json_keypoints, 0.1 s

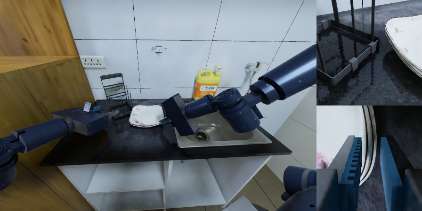R 510 -206 228, 65 30 -70, -63 -30 -72, 12. L 601 28 299, 72 -64 -27, -67 -75 1, 92. Base. Head -23 31. Camera 143 -29 572, 79 -33 -52, -38 -92 1
{"right": {"points": [431.8, -242.7, 311.3, 519.7, -201.8, 238.8, 499.8, -211.2, 216.2]}, "left": {"points": [515.0, 105.4, 331.5, 563.7, -13.3, 299.0, 638.1, 69.9, 298.4]}, "base": [0.0, 0.0, 0.000], "head": [-0.400, 0.549]}

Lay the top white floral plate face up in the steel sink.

{"right": {"points": [432.1, -241.7, 310.1, 520.0, -200.9, 237.7, 500.1, -210.3, 215.1]}, "left": {"points": [514.9, 105.4, 331.4, 563.8, -13.2, 299.0, 638.1, 70.0, 298.3]}, "head": [-0.399, 0.549]}
